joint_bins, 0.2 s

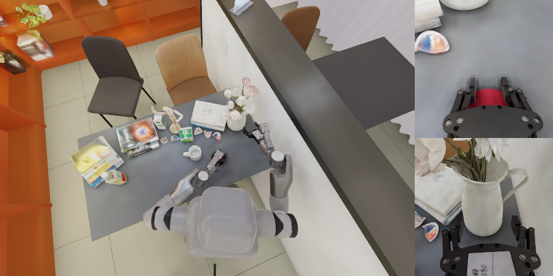R joints 0 21 1 -126 17 54 17, 491 -174 192, 85 39 -36, 42 -91 1, 70. L joints 7 26 46 -117 -23 31 20, 367 -21 14, 74 -47 -48, -54 -84 0, 37. Camera 76 60 1124, 34 2 -94, 5 -100 0

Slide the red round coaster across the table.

128 128 128 128 128 128 128 255 135 135 127 122 128 124 129 140
